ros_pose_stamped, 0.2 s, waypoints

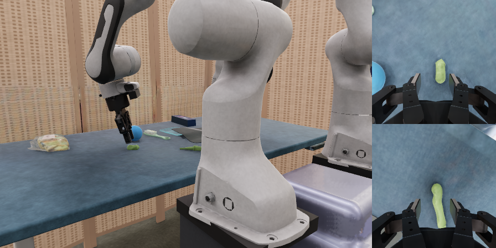R 324 5 51, 16 8 -98, -51 86 -1, 44. L 525 236 44, -12 -23 -97, -84 54 -2, 44. Camera -368 614 280, 80 -56 -19, -57 -82 0
right_pose: {position: {x: 0.3243, y: 0.0052, z: 0.0510}, orientation: {x: -0.262, y: 0.961, z: 0.017, w: 0.085}}
right_gripper: {position: 0.0441}
left_pose: {position: {x: 0.5253, y: 0.2364, z: 0.0445}, orientation: {x: 0.475, y: -0.870, z: 0.071, w: 0.110}}
left_gripper: {position: 0.0440}

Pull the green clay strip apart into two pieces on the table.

right_pose: {position: {x: 0.3168, y: 0.0044, z: 0.1152}, orientation: {x: -0.253, y: 0.964, z: 0.024, w: 0.084}}
left_pose: {position: {x: 0.5187, y: 0.2433, z: 0.1135}, orientation: {x: 0.474, y: -0.871, z: 0.062, w: 0.116}}
left_gripper: {position: 0.0436}
